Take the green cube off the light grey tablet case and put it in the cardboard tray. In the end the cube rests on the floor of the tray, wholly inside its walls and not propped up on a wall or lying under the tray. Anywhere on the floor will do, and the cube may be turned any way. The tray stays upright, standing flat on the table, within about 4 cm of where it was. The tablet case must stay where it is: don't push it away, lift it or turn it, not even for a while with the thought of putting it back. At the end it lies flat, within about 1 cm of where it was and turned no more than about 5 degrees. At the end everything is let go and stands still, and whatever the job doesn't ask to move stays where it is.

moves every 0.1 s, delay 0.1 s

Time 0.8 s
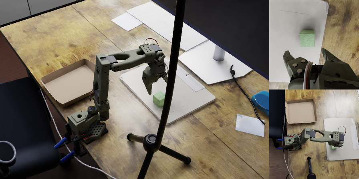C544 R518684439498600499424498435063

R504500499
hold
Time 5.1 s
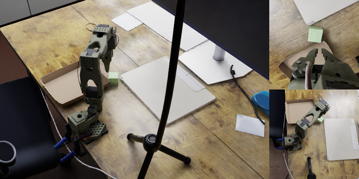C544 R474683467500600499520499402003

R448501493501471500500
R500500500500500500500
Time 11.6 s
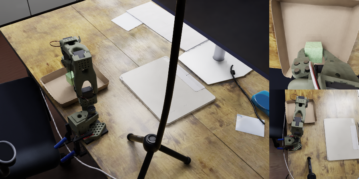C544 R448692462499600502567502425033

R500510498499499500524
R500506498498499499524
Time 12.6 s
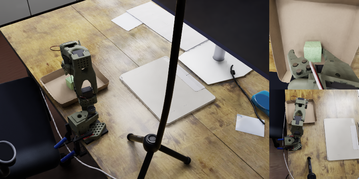C544 R447695461500600502567502426055

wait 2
R501491498
R503482497
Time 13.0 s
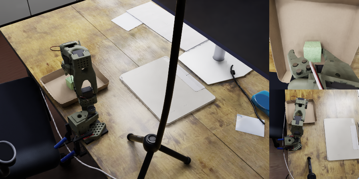C544 R448695461500600501567501426055

R507467500501503500500
R510457504502507501500
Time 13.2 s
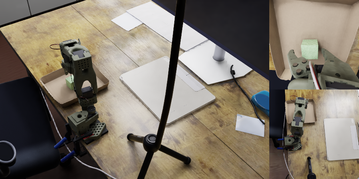C544 R448691460501600499567499426055

R526466510502517501500
R541479513502525500500
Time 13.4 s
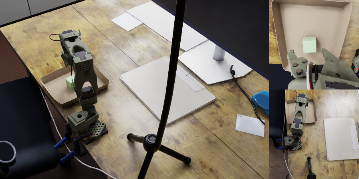C544 R451683461501600500562499422055

R539489509501524500500
R532493505501520500500
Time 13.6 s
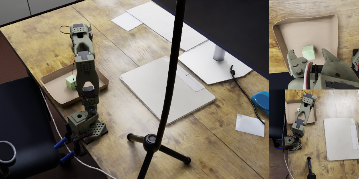C544 R459680464500600500547500412055

R518496502500511500500
R506498500500503500500
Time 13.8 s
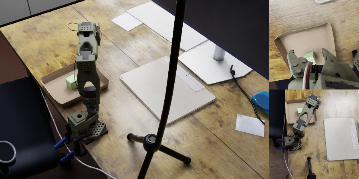C544 R464679465500600501538500408055

R501498499
R501498499
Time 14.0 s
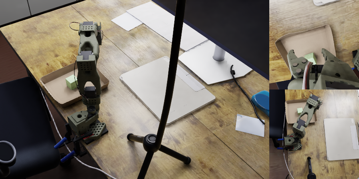C544 R465679465500600501536501407055

R502499499
R502499499
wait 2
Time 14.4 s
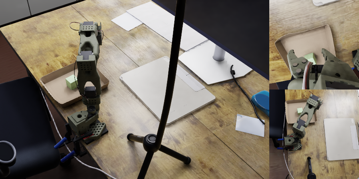C544 R465679465500600501536501407055

hold
hold
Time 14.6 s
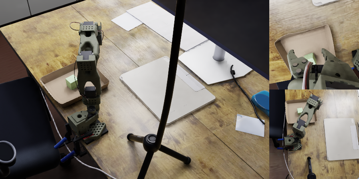C544 R465679465500600501535500406055

hold
hold
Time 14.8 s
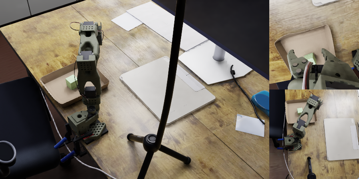C544 R466679465500600501535500406055

hold
hold
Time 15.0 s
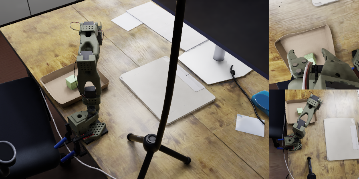C544 R466679465500600501535500406055

hold
hold
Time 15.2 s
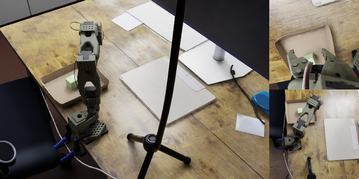C544 R466679465500600500535500406055

hold
hold
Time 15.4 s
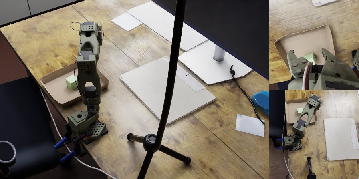C544 R466679465500600500535500406055

hold
hold
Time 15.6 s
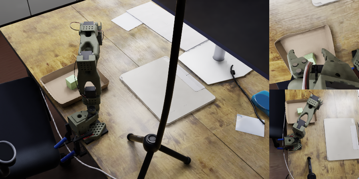C544 R466679465500600500535500406055

done
